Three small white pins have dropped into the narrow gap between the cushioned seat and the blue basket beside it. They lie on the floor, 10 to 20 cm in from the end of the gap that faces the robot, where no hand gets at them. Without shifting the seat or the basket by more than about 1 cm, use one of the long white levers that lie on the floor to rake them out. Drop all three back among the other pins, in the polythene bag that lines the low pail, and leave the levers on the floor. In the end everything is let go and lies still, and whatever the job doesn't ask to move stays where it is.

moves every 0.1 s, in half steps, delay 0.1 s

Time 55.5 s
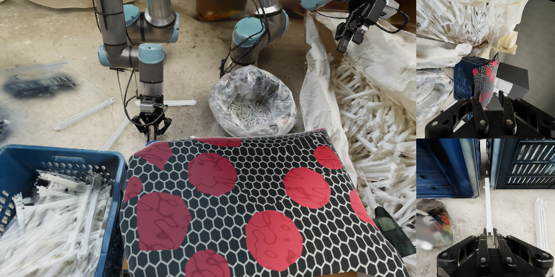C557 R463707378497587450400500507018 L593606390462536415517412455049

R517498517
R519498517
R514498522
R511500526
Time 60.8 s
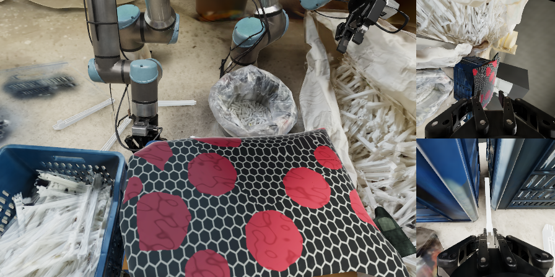C557 R460703352497587451400500507018 L593606390462536415517412455049

R496528468
R497524482
R499520492498498500490
R499512496498494500490
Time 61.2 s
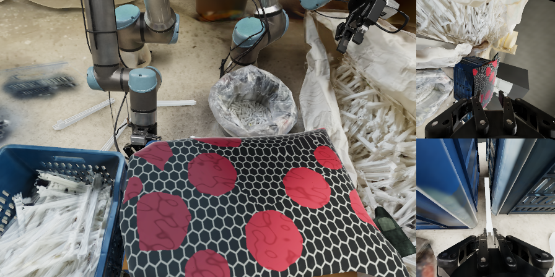C557 R460706348497587451400500507018 L593606390462536415517412455049

R500508498500492500490
R500506500500486500490
R500504502500482500490
R499504508500484500490
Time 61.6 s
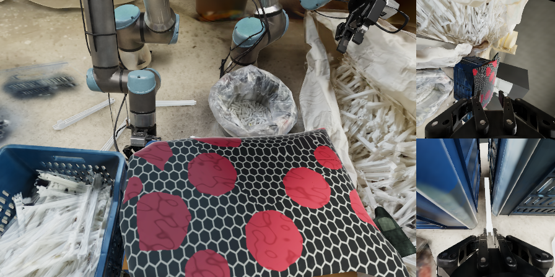C557 R460706348499587450400500503018 L593606390462536415517412455049

R501502514500486500490
R502500520500490500490
R502498524500494500490
R502492520
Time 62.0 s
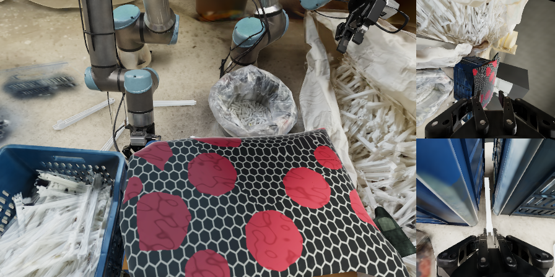C557 R460707349502587450400500497018 L593606390462536415517412455049

R501486518
R499480508500502500490
R500478502500506500490
R499482496500510500490
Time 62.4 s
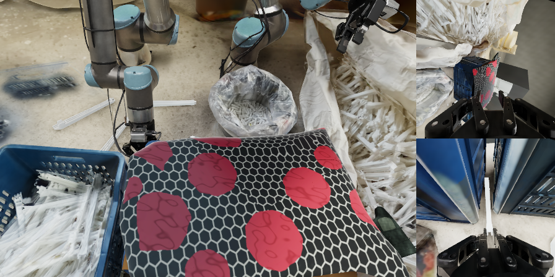C557 R460705351502587450400500497018 L593606390462536415517412455049

R500488488500516500490
R502492487500516500490
R502496487500514500490
R501498492500510500490
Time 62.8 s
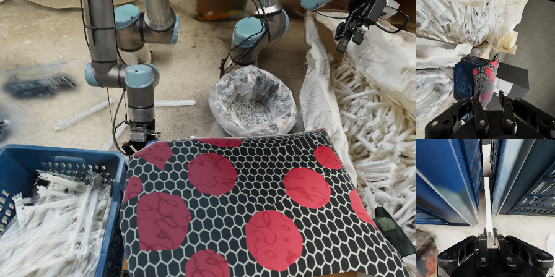C557 R460703349499587450400500503018 L593606390462536415517412455049

R501502496502506500490
hold
hold
hold
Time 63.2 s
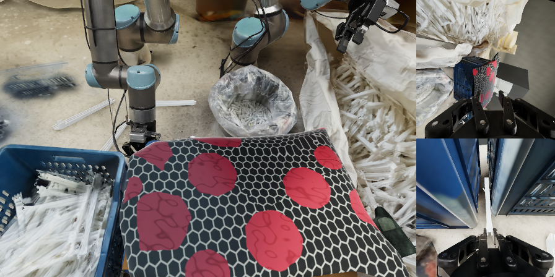C557 R460703349497587450400500505018 L593606390462536415517412455049

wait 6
R500502498
R500504498
R499512496
R499518496
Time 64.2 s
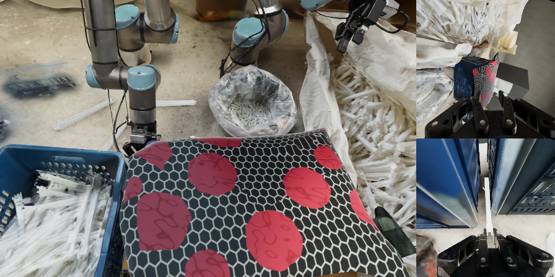C557 R460704349497587451400500506018 L593606390462536415517412455049

R499520496
R500520498500498500490
R500514502500494500490
R501510506500490500490
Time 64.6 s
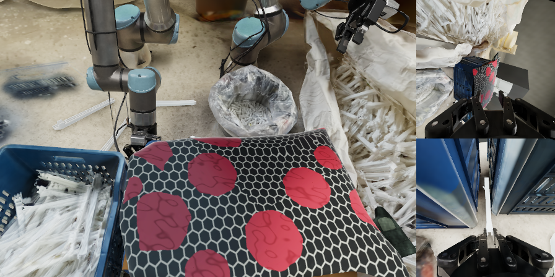C557 R460706348498587451400500505018 L593606390462536415517412455049

R500506510500488500490
R499504516500486500490
R500502520500486500490
R500500524500488500490
